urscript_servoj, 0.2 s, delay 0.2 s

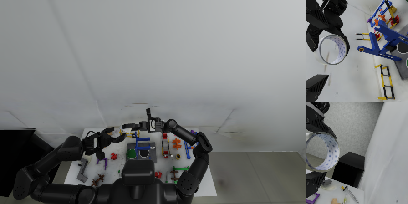R joints -74 -43 65 -106 -156 34 -12, 405 126 392, -1 99 -16, 32 -15 -93, 87. L joints 79 94 120 -140 -28 -41 -44, 377 137 410, 68 -57 -47, 53 82 -23, 107. Camera -91 -56 1232, 67 -3 -74, -2 -100 2
servoj([-1.2898, -0.7586, 1.1316, -1.8445, -2.7227, 0.5877, -0.2168]) # right
rq_move(50) # right
servoj([1.3803, 1.6458, 2.0916, -2.4380, -0.4946, -0.7151, -0.7667]) # left
rq_move(2) # left

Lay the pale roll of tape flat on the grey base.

servoj([-1.2915, -0.7605, 1.1307, -1.8393, -2.7177, 0.5947, -0.2124]) # right
rq_move(145) # right
servoj([1.3743, 1.6327, 2.0972, -2.4379, -0.4789, -0.7248, -0.7678]) # left
rq_move(4) # left
